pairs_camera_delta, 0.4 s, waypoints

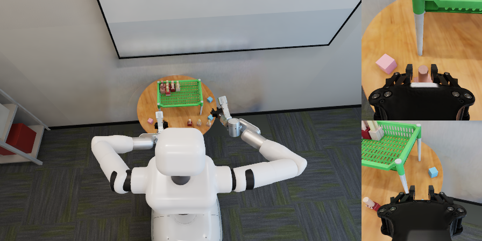R 222 -68 1347, -23 -43 87, 96 -27 12, 23. L -131 11 1426, -8 -45 89, 99 -11 4, 28. Camera 1340, -2 -48 -88

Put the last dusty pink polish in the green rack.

R: position x=+0 y=+0 z=+0 grip=+1 | L: position x=+1 y=+0 z=+8 rotation rx=-0.1 ry=+0.1 rz=-0.2 grip=+1
